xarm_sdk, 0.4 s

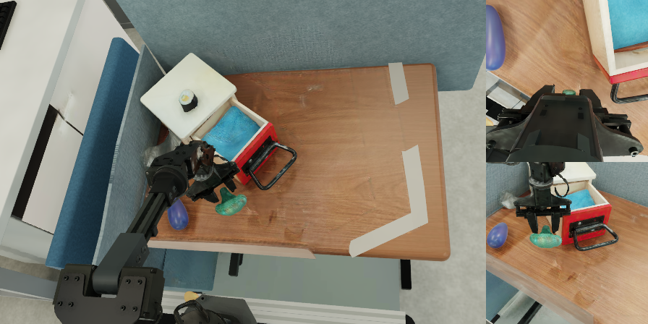R 257 16 78, -3 0 -100, 67 -74 -2, 26. Camera 15 -248 765, 38 30 -87, 17 -95 -25
arm.set_servo_cartesian([256.7, 16.2, 78.0, -178.9, 1.1, 42.2])
arm.set_gripper_position(442)

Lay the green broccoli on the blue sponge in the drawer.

arm.set_servo_cartesian([304.8, 21.5, 120.6, -179.3, 0.3, 40.1])
arm.set_gripper_position(65)
